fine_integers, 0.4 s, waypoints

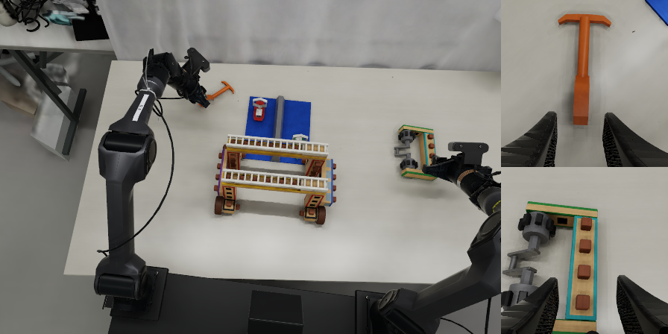R 417 -469 91, 72 1 -69, 6 -100 5, 44. L 560 241 76, 32 -25 -91, -66 -75 -3, 35. Camera -38 35 950, 39 3 -92, 11 -99 2
41658,-46886,9062,28622,1166,12248,4392,55997,24145,7561,27628,-10609,6053,3535

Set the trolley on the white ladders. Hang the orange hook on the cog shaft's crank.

41189,-46598,6448,29683,-475,12497,4359,56032,23985,7377,27625,-10606,6022,3474
